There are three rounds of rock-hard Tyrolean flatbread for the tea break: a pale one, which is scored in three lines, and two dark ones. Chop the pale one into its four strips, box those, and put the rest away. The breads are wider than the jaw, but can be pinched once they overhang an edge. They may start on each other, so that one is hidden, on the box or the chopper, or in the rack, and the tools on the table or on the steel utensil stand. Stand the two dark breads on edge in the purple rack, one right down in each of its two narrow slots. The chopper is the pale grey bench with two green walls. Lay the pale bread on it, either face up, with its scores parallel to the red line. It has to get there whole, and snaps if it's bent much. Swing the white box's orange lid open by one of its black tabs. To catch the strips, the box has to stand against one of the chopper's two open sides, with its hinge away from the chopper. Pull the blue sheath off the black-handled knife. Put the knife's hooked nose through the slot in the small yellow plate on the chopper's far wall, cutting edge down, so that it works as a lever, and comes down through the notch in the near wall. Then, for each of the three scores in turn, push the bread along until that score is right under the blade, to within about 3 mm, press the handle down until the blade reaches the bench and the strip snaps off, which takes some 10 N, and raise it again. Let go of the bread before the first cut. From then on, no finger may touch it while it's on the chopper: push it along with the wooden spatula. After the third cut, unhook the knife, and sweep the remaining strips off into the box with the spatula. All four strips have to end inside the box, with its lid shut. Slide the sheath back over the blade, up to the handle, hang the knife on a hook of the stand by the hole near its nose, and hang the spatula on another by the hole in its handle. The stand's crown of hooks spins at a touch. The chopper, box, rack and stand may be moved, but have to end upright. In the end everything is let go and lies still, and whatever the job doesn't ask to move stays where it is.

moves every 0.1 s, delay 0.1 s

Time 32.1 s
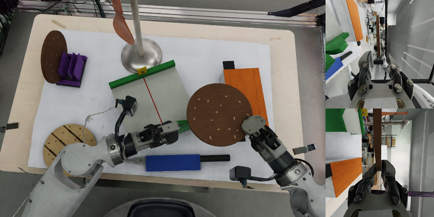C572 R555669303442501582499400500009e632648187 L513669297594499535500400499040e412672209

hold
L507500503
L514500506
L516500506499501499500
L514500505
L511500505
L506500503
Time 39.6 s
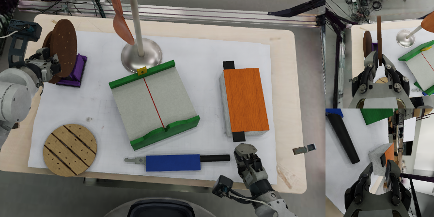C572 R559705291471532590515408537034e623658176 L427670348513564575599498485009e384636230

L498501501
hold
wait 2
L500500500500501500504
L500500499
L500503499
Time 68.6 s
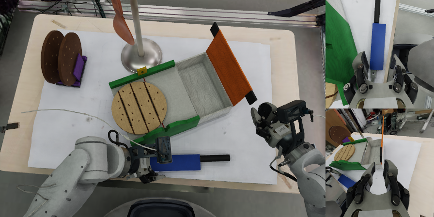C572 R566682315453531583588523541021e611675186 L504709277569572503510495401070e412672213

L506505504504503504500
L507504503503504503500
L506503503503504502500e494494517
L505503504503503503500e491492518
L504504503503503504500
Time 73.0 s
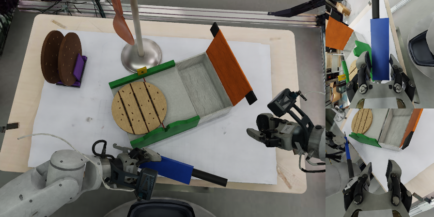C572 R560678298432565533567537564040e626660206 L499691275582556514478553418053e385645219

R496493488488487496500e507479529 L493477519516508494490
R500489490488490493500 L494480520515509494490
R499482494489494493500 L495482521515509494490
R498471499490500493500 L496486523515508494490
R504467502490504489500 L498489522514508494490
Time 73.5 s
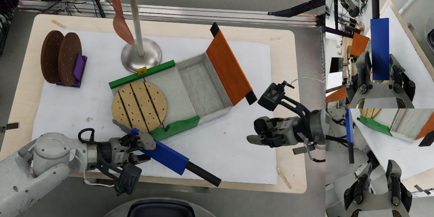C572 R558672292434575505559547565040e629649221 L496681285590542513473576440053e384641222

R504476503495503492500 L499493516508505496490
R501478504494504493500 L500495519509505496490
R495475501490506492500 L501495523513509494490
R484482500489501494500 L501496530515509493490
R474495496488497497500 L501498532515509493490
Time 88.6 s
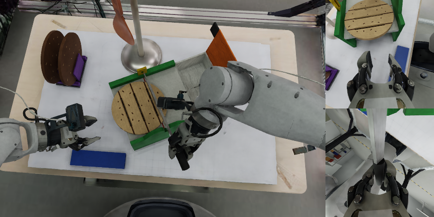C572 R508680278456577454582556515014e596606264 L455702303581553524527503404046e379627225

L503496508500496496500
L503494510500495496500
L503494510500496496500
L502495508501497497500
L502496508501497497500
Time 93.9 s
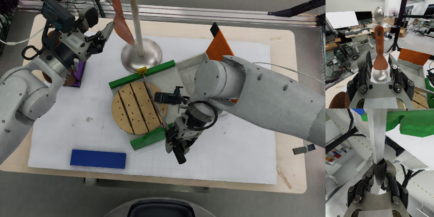C572 R506682282456577453581556515014e590604266 L469638357565498576576501435046e390641240

hold
L504499506
L509499512
L507500508
L506500507
L506500509
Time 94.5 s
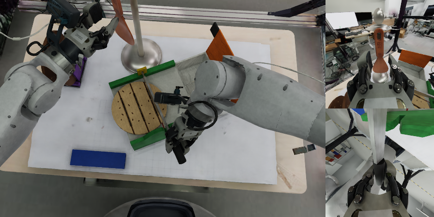C572 R506682282456577453581556515014e590604266 L471638360565497576576501435046e393643242

L507500509
L504500506
L504501505
L505501505
L506501505
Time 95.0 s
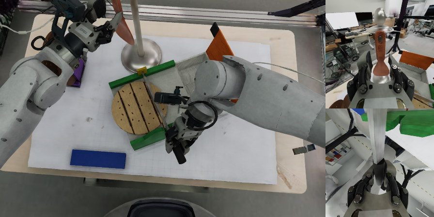C572 R506682282456577453581556515013e590604266 L474637364565497576576501435046e395644246

L505500505
L505500506
L503501504499500500460
L502501501499500500460
L501501500500500500468
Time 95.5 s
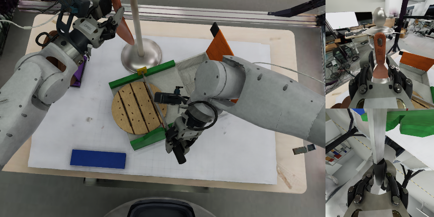C572 R506682282456577453581556515013e590604266 L476637366565498576576501435029e398644248

L500501500500500500476
L500501500500500500476
L500500500500500500476
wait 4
L500499500
L500498500
L500496500
L500495500
L500495500
L500495500
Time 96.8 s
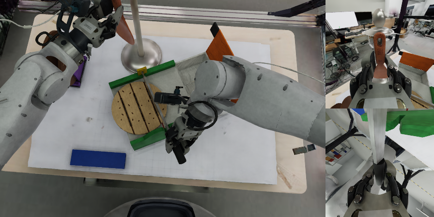C572 R506682282456577453581556515013e590604266 L476637366565498576576500435025e397644248

L498496498
L496497496
L495498495
L495499495
L494499494
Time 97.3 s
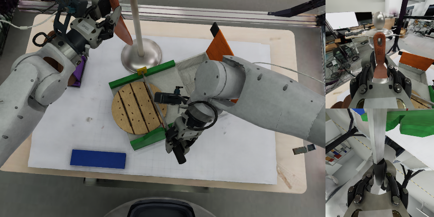C572 R506682282456577453581556515013e590604266 L475636364565498576576501435025e396643247

L494499494
L494498494
L495498494
L496498496
L496498496
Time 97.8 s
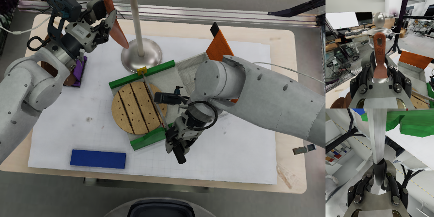C572 R506682282456577453581556515013e590604266 L472635361565498576576501435025e393642244

L495498495
L496498495
L498499498
hold
hold
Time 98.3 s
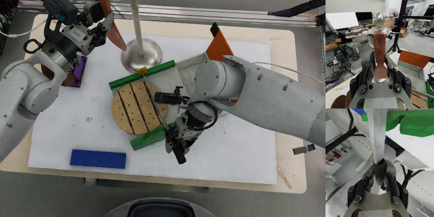C572 R506682282456577453581556515013e590604266 L471635360565498576576501435025e391641241

hold
L492500488500501499490
L484501476
L486508469498505500490
L494513466496509499490
L496515466496510498490
L497510477497506499490
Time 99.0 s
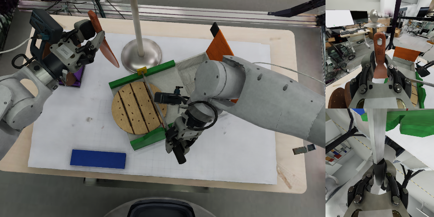C572 R506682282456577453581556515013e590604266 L466638347571498570570496429025e384636232

L497512478498506500490
L498513470498510499490
L496518467497511499490
L497512478498507499490e496496489
L498515479499507501490e498499491
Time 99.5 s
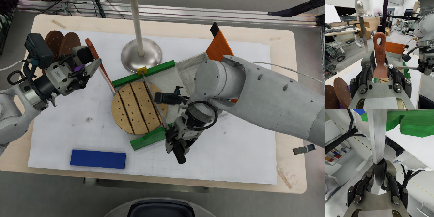C572 R506682282456577453581556515013e590604266 L464644333581499559558492419025e380629226

L498518473501510501490
L497522472500510501490
L497517481500506501490
L498515485501505502490
L499514485501505503490
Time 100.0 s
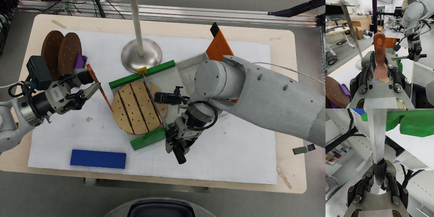C572 R506682282456577453581556515013e590604266 L464651321589499546546495411025e379628222

L499514487501504503490
L500511489501504502490
L500509491500503501490
L499508493500503501490
L500507493
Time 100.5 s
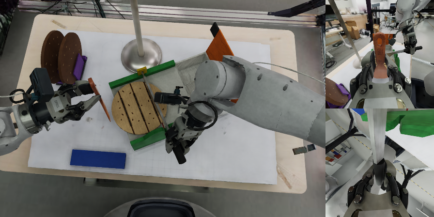C572 R506682282456577453581556515013e590604266 L463656316592501540540498408025e379628221

L500506494500502501490
L500506493501502502490
L500506494501502501490
L500505496
L500503498
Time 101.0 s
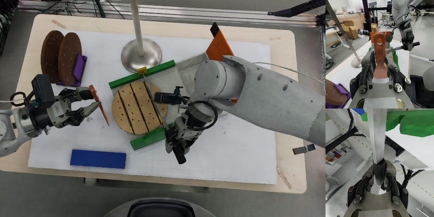C572 R506682282456577453581556515013e590604266 L463659313593502537537500407025e379628221

hold
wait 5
L504502502
L508504503
L507504503
L505502503
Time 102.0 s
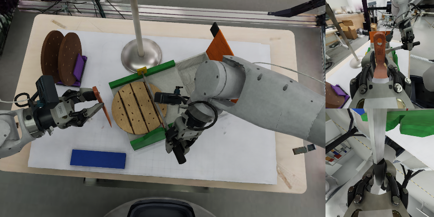C572 R506682282456577453581556515013e590604266 L465660313593502536536499407025e379630221

L505501504
L506501504
L506500504
L506500504
L505499503
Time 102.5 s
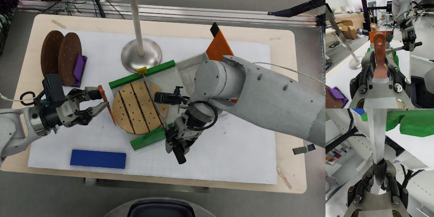C572 R506682282456577453581556515013e590604266 L468661314593503536536500407025e380633222

L502499502
hold
Le499496502
Le499496502
hold
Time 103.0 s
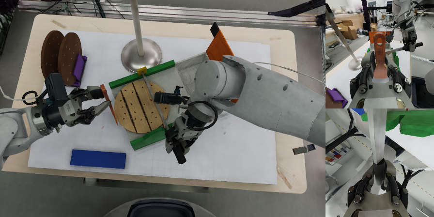C572 R506682282456577453581556515013e589604266 L469661314593502536536500407025e381633223

hold
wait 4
R499501503 L494500498
R498501506 L488500495
R498502507 L491502496
R498503507 L497502498
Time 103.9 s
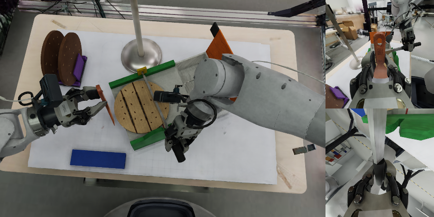C572 R506682284456577453581556516013e589604266 L466661314593502536536500407025e380631222

R501517503508499498490
R503530500516498497490
R504525495512498499490
R502515496506499501490
R501512499505500502490
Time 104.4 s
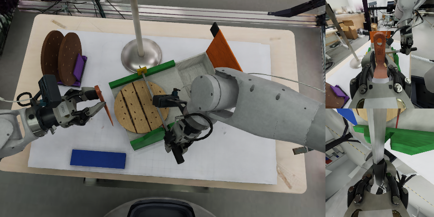C572 R506692285459584465582551526014e590605266 L466661314593502537537500407025e380631222

R501513499505500502490
R500513499505500504490
R500514500504500505490e513515498
R499515500504501508490e515519497 Le499495503
R496516500504501510490 Le499494503
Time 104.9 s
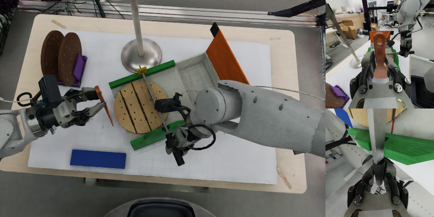C572 R506699285453584473579553531013e594608265 L466661313593502536536500407025e380631222

R498510499502500506490
R500503499
hold
R500502499
R500487499494500497490
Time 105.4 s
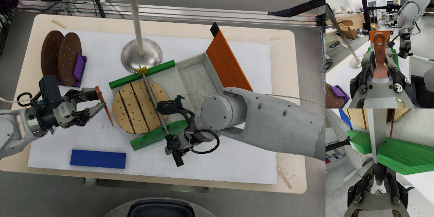C572 R505701285447582476575558532013e597612264 L466661313593503536536500407025e379629223

R500476499489500495490
R499473503490500495490
R499483505495501498490e496499502
R499486505496501499490e497501501
R499485502494501498490
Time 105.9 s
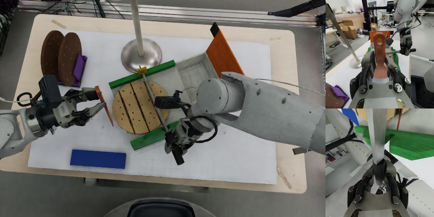C572 R506693284452580464578557524013e593609265 L466661313593502536536500407025e379629223

R499486504495501498490
R499487503497500498490
R499490503497500498490
R499490503497500499490
R499491503497501499490
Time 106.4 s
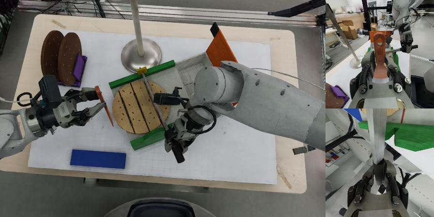C572 R506687284455578457580557519013e591608266 L466661313593502536536500407025e379629223

R499491502
R499491502498500499490
R500493502
R499496503
R499498502
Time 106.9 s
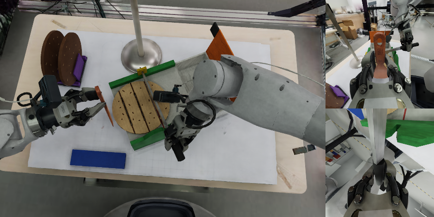C572 R506684284456577454581556517013e589607267 L466661313593502536536500407025e379629223

R499498501
R499498501
R499498501
R499498501
R499498501
R499498501
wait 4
L506500503
L513500505
L516500506500500501490
L517499506
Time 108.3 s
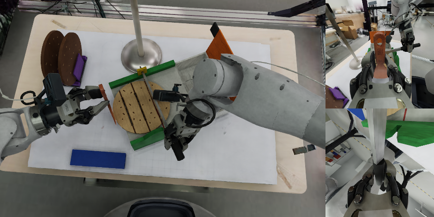C572 R505684285456577454581556517013e589607267 L469661315593503537537500407025e380631224

L515499506
L513499504
L510500504
L506500502
L505500502
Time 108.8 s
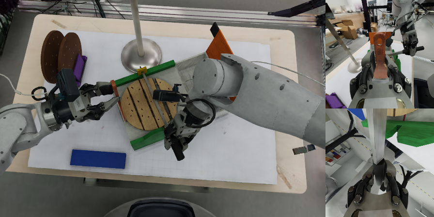C572 R505684285456577454581556517013e589607267 L475661317593503536536500407025e382635226

L506501502
L508501503499500501490
L508501503
L506499502
L503500501
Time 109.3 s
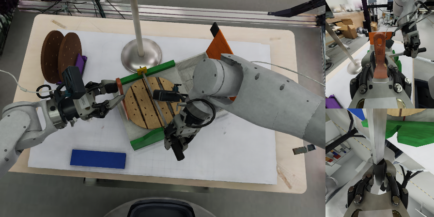C572 R505684285456577454581556517013e589607267 L478661319593505537537500407025e383637228

L501500500
hold
hold
L502501500
L502502500
L502501500
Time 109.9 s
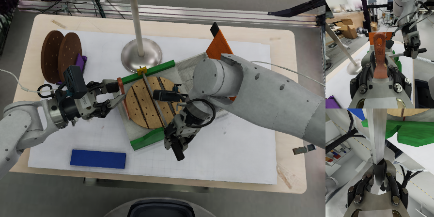C572 R505684285456577454581556517013e589607267 L478661319593505537537500407025e383637228

hold
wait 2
R501512499505500502490 L494501498
R501524499510500504490 L488500495
R502528496511500505490 L491501496
R502527495510500505490 L497501498
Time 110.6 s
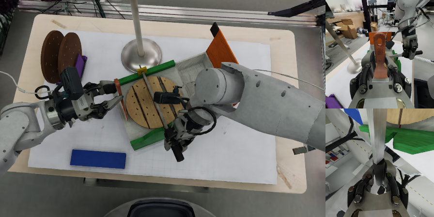C572 R505690285453580462579557522013e592609266 L476661318593505537537500407025e383636227

R501523496508500504490
R501519497506500504490e512514497
R501517498506499503490e511514497
R500516498506500503490
R499510498503500502490
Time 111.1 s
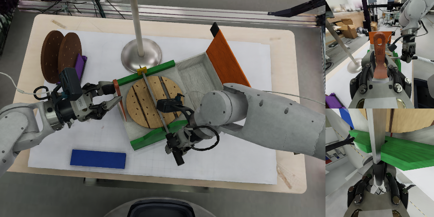C572 R506700285448582475576557531013e598614264 L476662318593505537537500407025e382636227

R500504497
R501502498
R501502499
R501487499494500498490
R501476498489500496490
R499474502490500495490
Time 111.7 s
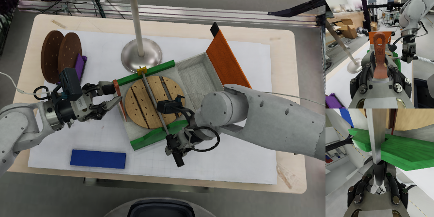C572 R506698284449581470576558528013e598614264 L476661317593505536536500407025e382636227

R499485504495500497490
R499488503496500498490
R500487500494500498490
R499487502495500498490e496501502
R499489502497500498490e497502501
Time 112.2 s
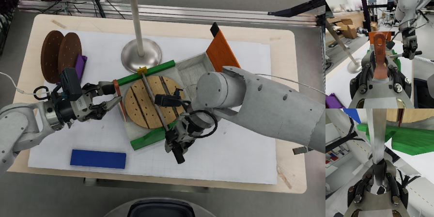C572 R506690284453579460579557521013e593611266 L476661317593505536536500407025e382636227

R499492501497500499490
R500493500497500499490
R500493500497500499490
R499493501497500499490
R499493501
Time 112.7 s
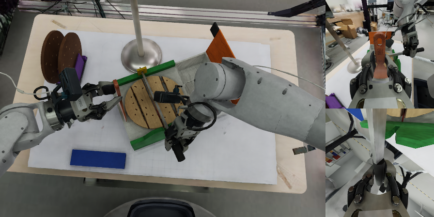C572 R506685285455578456581556517013e592611266 L476661317593505536536500407025e382636227

R500496501
hold
hold
hold
L506500503
L513499506
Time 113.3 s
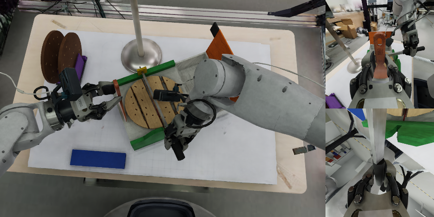C572 R505684285455577455581556517013e591610266 L476661318593505536536500407025e383636227

L516499508
L515499508
L514500507500500499490
L512500507
L510501506
